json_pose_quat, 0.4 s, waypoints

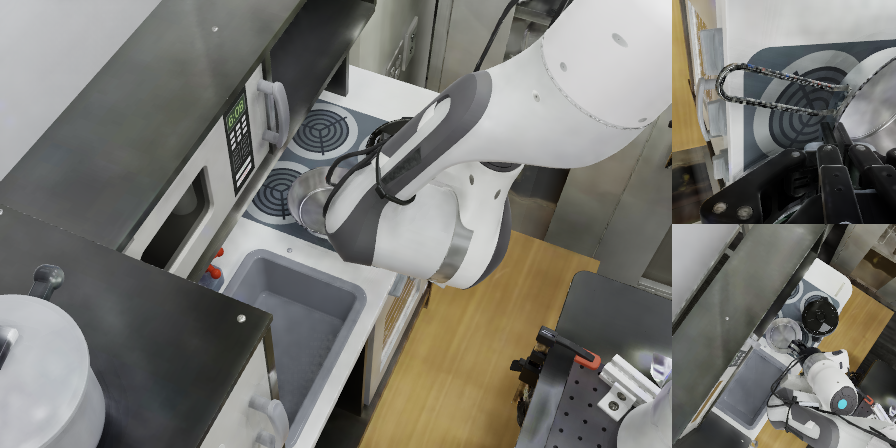R 473 -110 124, 45 -22 -87, 89 12 43, 5. Camera 225 531 1034, 25 -53 -81, -90 -43 0
{"arm": {"position": [0.473, -0.110, 0.124], "rotation": [0.246, 0.660, 0.706, 0.076], "gripper": 0.005}}

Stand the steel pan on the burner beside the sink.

{"arm": {"position": [0.483, -0.114, 0.102], "rotation": [0.246, 0.658, 0.709, 0.065], "gripper": 0.000}}
